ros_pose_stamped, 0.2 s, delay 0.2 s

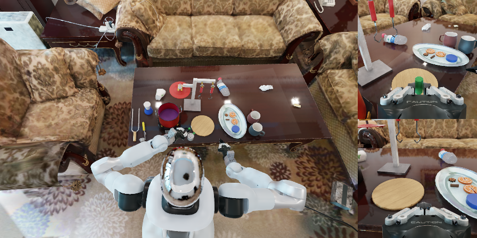R 477 -281 97, 89 16 -42, 18 -98 0, 0. L 503 -42 182, 61 -62 -50, -71 -70 -1, 16. Camera -91 8 1405, 48 2 -87, 6 -100 1
right_pose: {position: {x: 0.4772, y: -0.2809, z: 0.0966}, orientation: {x: -0.840, y: -0.076, z: -0.536, w: 0.047}}
right_gripper: {position: 0.0000}
left_pose: {position: {x: 0.5034, y: -0.0423, z: 0.1823}, orientation: {x: 0.797, y: -0.336, z: 0.464, w: 0.192}}
left_gripper: {position: 0.0159}

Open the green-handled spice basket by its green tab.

right_pose: {position: {x: 0.4772, y: -0.2804, z: 0.0964}, orientation: {x: -0.840, y: -0.076, z: -0.536, w: 0.047}}
left_pose: {position: {x: 0.5265, y: -0.1571, z: 0.1771}, orientation: {x: 0.727, y: -0.471, z: 0.419, w: 0.271}}
left_gripper: {position: 0.0000}
